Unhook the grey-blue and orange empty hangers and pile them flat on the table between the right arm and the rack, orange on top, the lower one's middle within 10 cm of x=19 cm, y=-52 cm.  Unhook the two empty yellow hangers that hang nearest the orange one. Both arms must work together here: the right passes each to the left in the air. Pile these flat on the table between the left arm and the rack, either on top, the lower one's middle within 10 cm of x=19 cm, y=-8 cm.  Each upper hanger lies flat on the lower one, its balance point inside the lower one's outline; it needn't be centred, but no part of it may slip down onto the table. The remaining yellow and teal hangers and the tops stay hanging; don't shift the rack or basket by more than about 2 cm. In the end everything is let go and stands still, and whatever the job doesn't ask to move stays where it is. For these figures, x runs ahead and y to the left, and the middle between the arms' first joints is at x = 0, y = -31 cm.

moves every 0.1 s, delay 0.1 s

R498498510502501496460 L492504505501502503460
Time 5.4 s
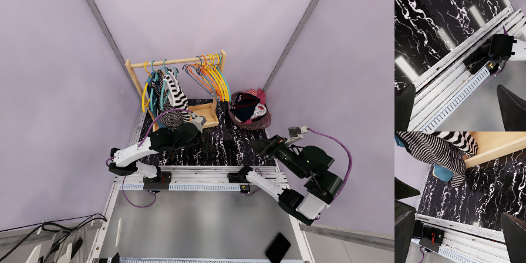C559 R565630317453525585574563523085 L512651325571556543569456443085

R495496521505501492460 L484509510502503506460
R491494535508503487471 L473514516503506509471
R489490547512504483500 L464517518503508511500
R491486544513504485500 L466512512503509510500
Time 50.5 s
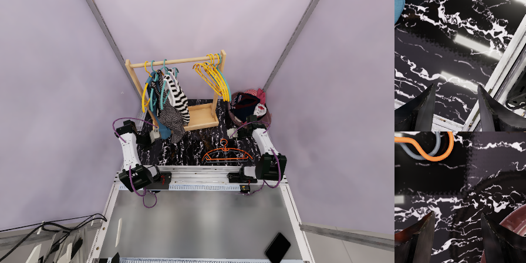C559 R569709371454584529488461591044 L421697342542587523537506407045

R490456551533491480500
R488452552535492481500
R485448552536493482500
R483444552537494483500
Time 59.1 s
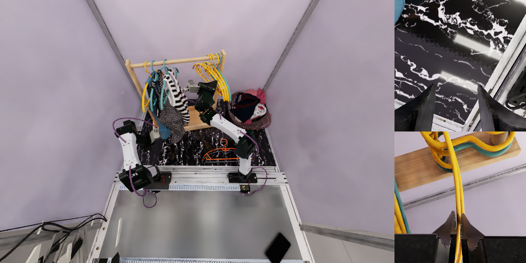C559 R526619412530478593515405473005 L421697342542587523537506407044

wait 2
R501497500
R501493500
R501490499
R500487499
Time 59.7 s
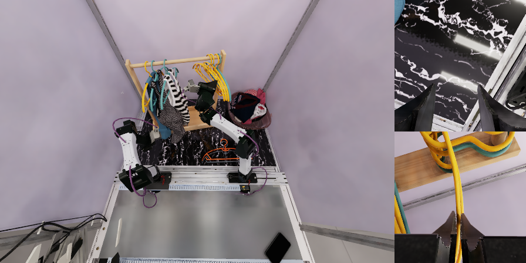C559 R526618412530478593516405473005 L421697342542587523537506407044

R500492500
R499497501
R499502502
R499503502
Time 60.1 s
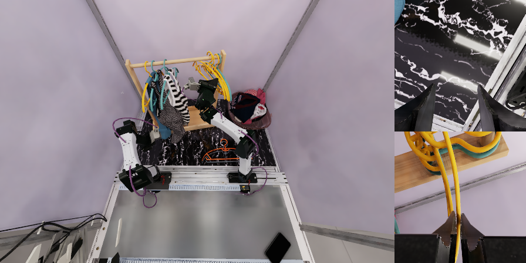C559 R526615411530478593516405472005 L421697342542587523537506407044

R499502501
hold
hold
hold
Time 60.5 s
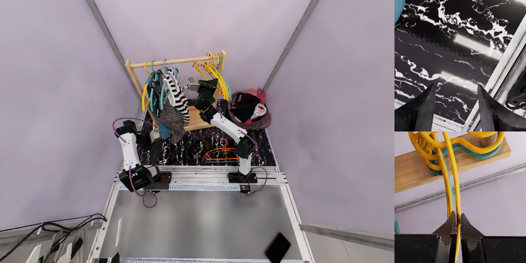C559 R526616411530478593516405473005 L421697342542587523537506407044

hold
hold
R501499499
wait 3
R501495498
R500490496
R501485492
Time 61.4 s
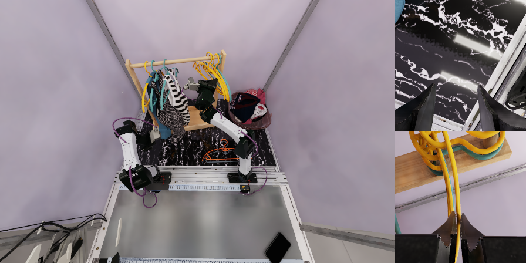C559 R526615411530479593516405473005 L421697342542587523537506407044

R502484488
R502487483
R503486478498500497497
R508485472498500497497
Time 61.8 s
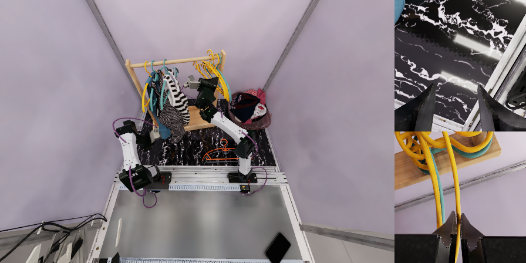C559 R526613410531479593516405473005 L421697342542587523537506407044

R514483466498500497497
R519486458496500497497
R519491454494500496497
R515503454491498494497 L504499503499501501500
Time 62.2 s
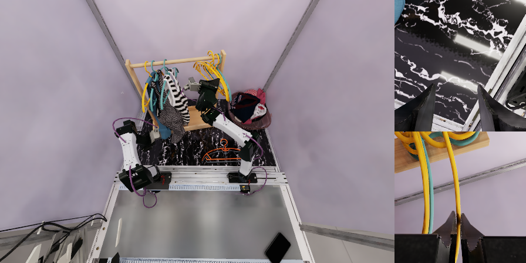C559 R528609402530480593515404475005 L421697342542587523537506407044

R512514457488495492497 L509499505
R510525464486493491497 L517498509
R509531469485491491497 L522497512
R511536472484490492497 L525495514499498502500
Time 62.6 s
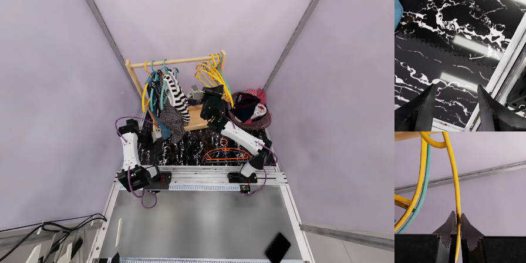C559 R531611389524488596511402485005 L425697343544588521534505406044

R511540474484490493497 L526494514499496503500
R513544476483489493497 L527493515500495503500
R514547477483488494497 L528491516501494503500
R515552478481487495497 L527491516502493502500
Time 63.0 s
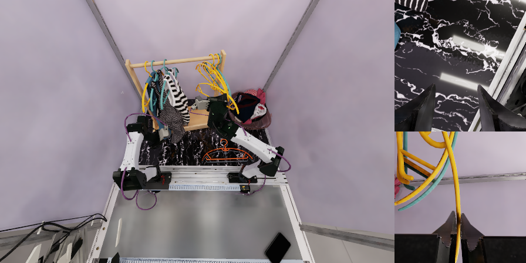C559 R535618382517498598507400497005 L434697344543589517531503405044

R515554478481487496497 L527491516503492502500
R511547482483489497497 L520493514503492502500
R508550483483489499497 L521493513504492501500
R505553483482489501497 L522492513504493501500
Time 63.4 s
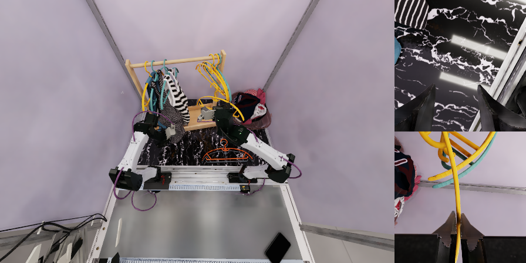C559 R541630375505515599503401515005 L444696346541590517532503405044

R504552484483490502497 L522492513504494501500
R505554484482491505497 L525491512505494501500
R505554485481492508497 L528491512506494500500
R504548488483493508497 L525491511506494500500
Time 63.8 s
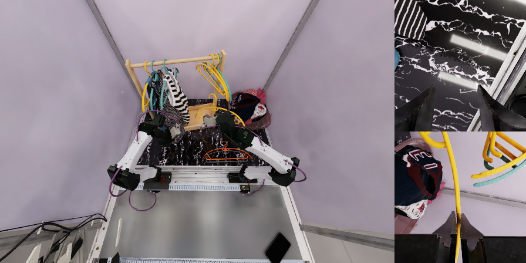C559 R541643371495530595503405530005 L451695346540590517533504406044

R502550488481493510497 L528490510506493499500
R500552487480493512497 L530489509507492499500
R499544489484495510497 L526490509507494499500
R496546487482495511497 L529489507507493498500
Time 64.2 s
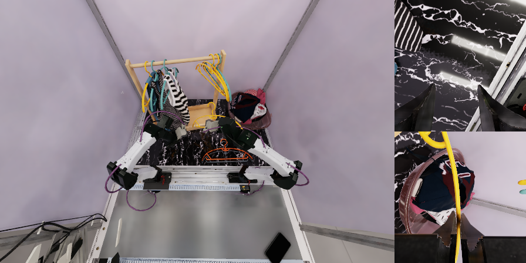C559 R542655368486545588509412546005 L460695345539590519533505406044

R492547487481494513497 L532488506508492498500
R489552486479493516497 L535488503508493497500
R488554484477493517497 L536488502508493496500
R485552482477492518497 L523489507507492496500
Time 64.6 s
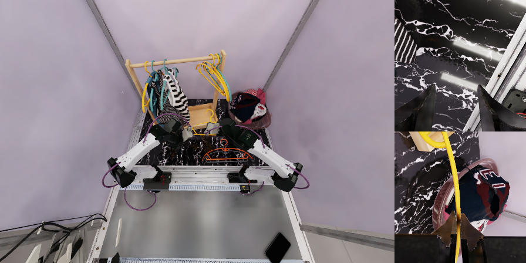C559 R541667366476558578517423562004 L469695342538590521534508406044

R482549481476492519497 L514489511507492496500
R481548481476492519497 L508489513506493497500
R480545481477492520497 L506489512506495497500
R479543480477492520497 L507489511506497497500
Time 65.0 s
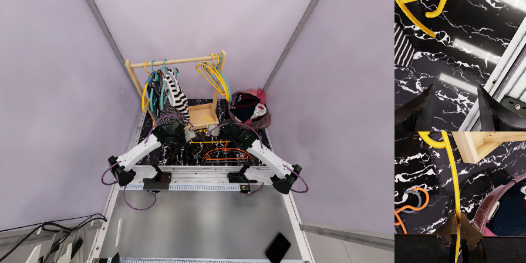C559 R538681362464569562524442578004 L471694342537590524538509408044

R478538481479492520497 L507490511506498497500
R480526485485493517497 L507491509505498497500
R481521487487493516497 L505494506504499498500
R483518489489494514497 L502498503
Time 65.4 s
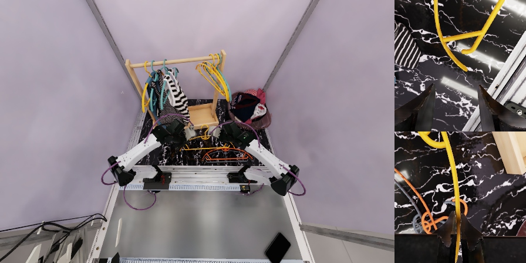C559 R535692357452575546528463589004 L473692344539588529540512409044

R486518490489495513497
R488518490490495512497
R489515492493496509497
R490514492494496508497
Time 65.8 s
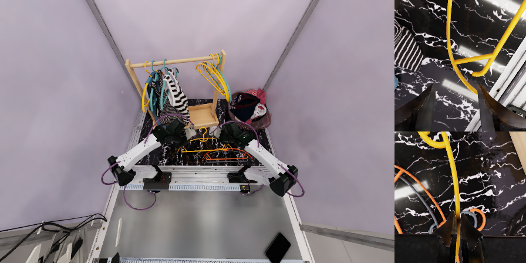C559 R533696355444574537528475593004 L473692345540587530540513409044

R491512493494496508497
R492513493493496508497
R493514493493497507497
R492514492493496507497
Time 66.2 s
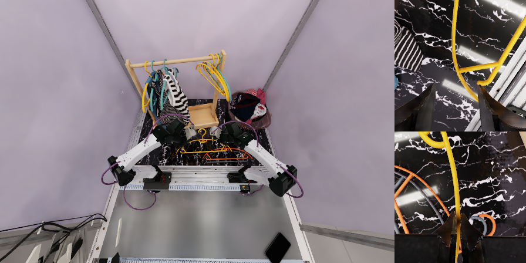C559 R532698353440572533528480594004 L473692345540587530540513409044

R493513493495496506497
R494510495496497505497
R495508496498498504497
R495507496498498503497
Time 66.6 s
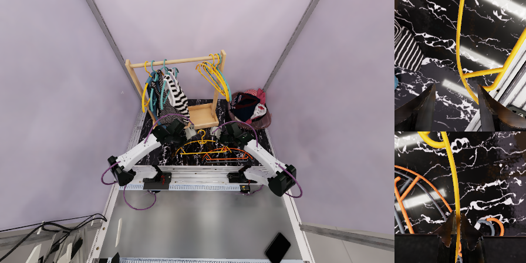C559 R531700352437572529528486595004 L473692345540587530540513409044

R496507497498498503497
R497507496498498503497
R497506497499498502497
R498503498
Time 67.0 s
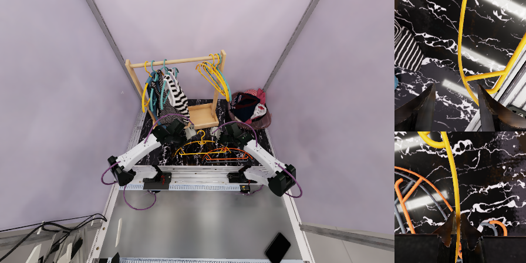C559 R530701352435571528527487595004 L473692345540587530540513409044

hold
hold
hold
hold
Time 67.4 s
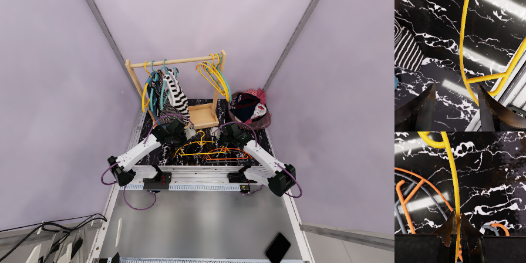C559 R529701352434570527526488596005 L473692345540587530540513409044

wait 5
L504506502
L507512504499499500500
L511518506
L514519508500499498500
L514515508
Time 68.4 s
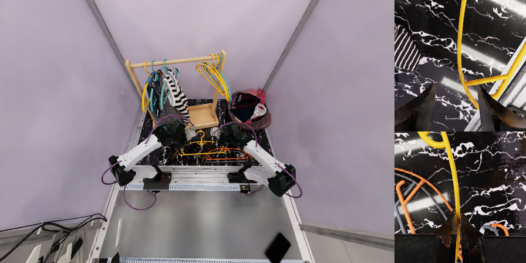C559 R529701352434570527527487596005 L473695344538588529540512409044

L515512508501499497500
L515509508501499497500
L515510507501499497500
L512509505
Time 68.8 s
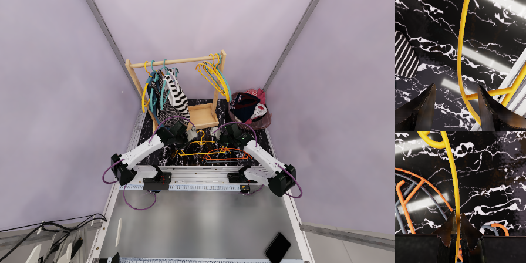C559 R529701352434570527527487596005 L475699346539588529540512409044

L511508505
L511507505
L512508505
L511510505
